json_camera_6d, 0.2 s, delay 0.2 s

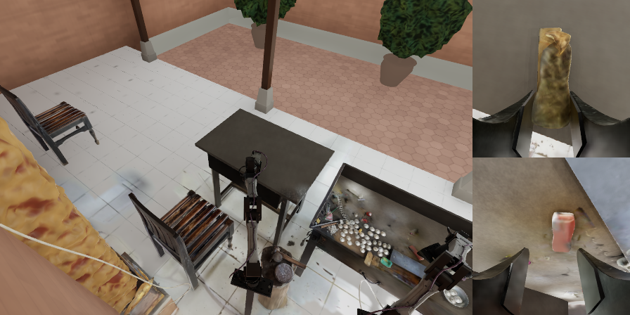R 1011 510 1354, 1 61 80, -95 26 -18, 56. L 131 71 1725, 30 -34 89, 94 23 -23, 36. Camera 1379, 0 -69 -72
{"right": {"position": [1.011, 0.510, 1.354], "rotation": [0.312, 0.753, -0.579, -0.950, 0.256, -0.179], "gripper": 0.056}, "left": {"position": [0.131, 0.071, 1.725], "rotation": [0.130, -0.911, -0.392, 0.945, 0.233, -0.229], "gripper": 0.036}}

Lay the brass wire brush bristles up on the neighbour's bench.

{"right": {"position": [1.007, 0.521, 1.361], "rotation": [0.333, 0.736, -0.589, -0.943, 0.255, -0.214], "gripper": 0.056}, "left": {"position": [0.132, 0.072, 1.729], "rotation": [0.127, -0.901, -0.416, 0.945, 0.237, -0.225], "gripper": 0.000}}
